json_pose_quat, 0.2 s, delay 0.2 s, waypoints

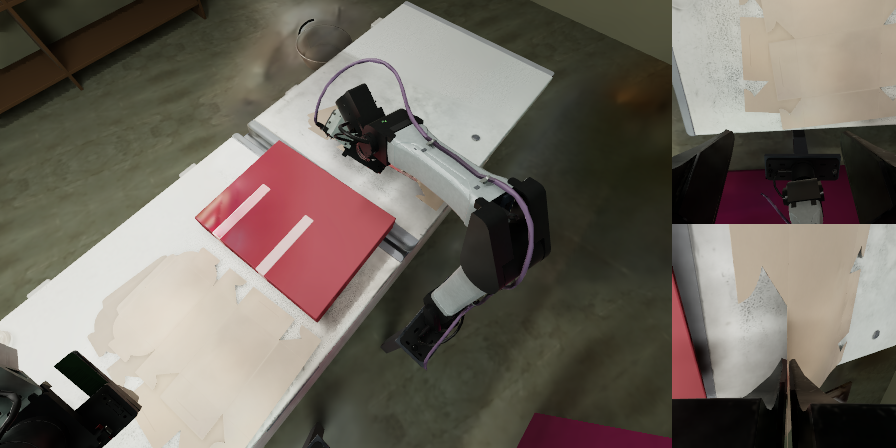R 336 -391 151, 36 -43 -83, 11 -86 49, 2. L 270 270 303, 47 0 -88, -1 -100 -1, 87. Camera 90 18 777, 29 -31 -91, -72 -69 0
{"right": {"position": [0.336, -0.391, 0.151], "rotation": [0.243, 0.951, 0.100, 0.167], "gripper": 0.002}, "left": {"position": [0.270, 0.270, 0.303], "rotation": [0.003, -0.970, 0.008, -0.241], "gripper": 0.087}}

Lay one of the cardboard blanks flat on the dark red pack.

{"right": {"position": [0.337, -0.384, 0.149], "rotation": [0.241, 0.952, 0.103, 0.161], "gripper": 0.000}, "left": {"rotation": [0.002, -0.970, 0.009, -0.241]}}
